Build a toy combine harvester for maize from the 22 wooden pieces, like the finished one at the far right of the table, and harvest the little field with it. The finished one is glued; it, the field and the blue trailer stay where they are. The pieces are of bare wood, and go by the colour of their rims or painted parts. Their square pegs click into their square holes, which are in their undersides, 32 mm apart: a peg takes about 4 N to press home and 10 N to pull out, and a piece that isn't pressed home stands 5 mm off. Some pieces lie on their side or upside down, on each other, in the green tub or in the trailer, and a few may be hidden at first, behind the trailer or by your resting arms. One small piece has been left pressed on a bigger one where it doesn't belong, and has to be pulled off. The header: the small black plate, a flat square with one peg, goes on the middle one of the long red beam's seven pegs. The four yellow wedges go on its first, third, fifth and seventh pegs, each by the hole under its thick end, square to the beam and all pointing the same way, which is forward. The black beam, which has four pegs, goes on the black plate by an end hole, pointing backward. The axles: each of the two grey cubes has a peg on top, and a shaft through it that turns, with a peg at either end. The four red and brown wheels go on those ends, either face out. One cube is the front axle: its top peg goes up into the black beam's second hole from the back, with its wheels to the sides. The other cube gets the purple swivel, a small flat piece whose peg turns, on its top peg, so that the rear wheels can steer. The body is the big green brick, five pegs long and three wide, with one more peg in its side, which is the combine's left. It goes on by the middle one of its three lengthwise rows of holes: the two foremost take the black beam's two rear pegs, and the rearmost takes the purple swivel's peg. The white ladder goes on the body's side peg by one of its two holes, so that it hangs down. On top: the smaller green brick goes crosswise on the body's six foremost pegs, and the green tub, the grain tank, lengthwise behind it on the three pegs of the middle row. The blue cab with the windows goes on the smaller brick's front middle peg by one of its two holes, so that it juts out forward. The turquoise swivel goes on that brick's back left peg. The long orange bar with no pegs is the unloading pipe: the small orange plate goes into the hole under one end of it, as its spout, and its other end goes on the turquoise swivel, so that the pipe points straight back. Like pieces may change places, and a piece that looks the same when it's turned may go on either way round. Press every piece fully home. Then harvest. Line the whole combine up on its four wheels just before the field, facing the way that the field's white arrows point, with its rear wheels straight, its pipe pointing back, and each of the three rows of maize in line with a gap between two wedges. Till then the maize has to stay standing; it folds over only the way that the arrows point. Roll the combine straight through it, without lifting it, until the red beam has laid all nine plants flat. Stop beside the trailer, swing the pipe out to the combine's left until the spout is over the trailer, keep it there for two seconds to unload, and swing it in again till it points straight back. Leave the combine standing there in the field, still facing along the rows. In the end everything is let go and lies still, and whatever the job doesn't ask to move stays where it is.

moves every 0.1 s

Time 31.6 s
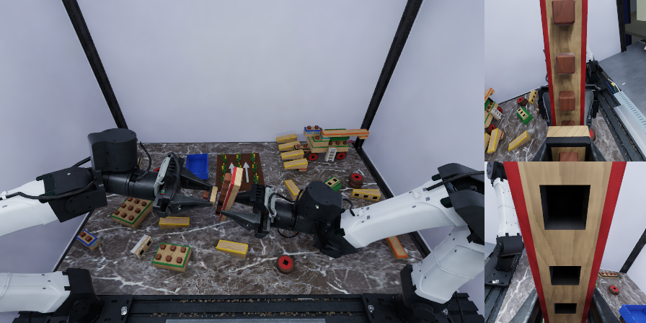C540 R485591326403479508514468594031 L482582324598519492486532406030

L501501501
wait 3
L501499500
L502499499
L502499499
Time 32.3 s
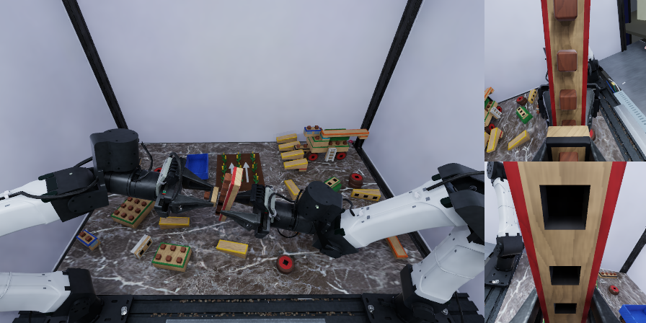C540 R485591326403479508514468594031 L483583324598519492486532406030

hold
L501498499
L501498499
L501498499
L501498499
L500498499
L500497499
L500498500
L500498500
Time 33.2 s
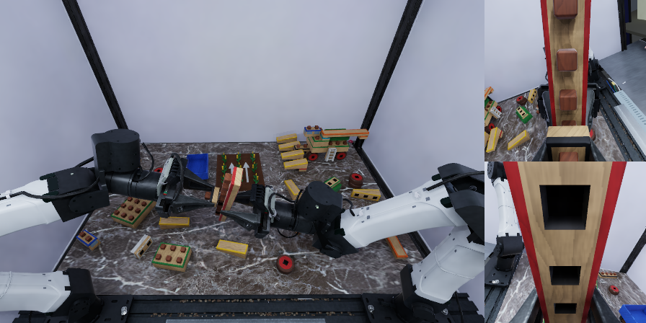C540 R485591326403479508514468594031 L483583324598519492486532406030

L500498500
L500498500
L500498500
L500498500
L500498500
L500498500
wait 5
L500500499500499501490
L500500498
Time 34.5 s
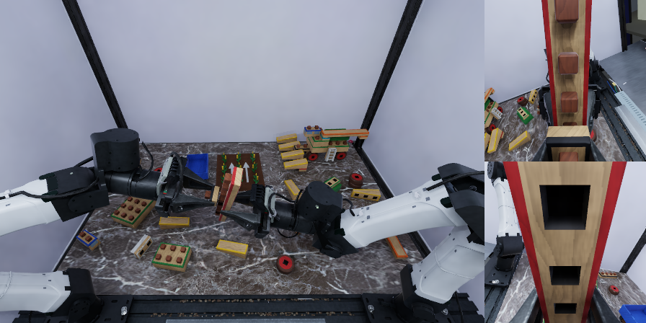C540 R485591326403479508514468594031 L483582324598519492486533407030

L499501498
L499502499
L498503500
L498503500
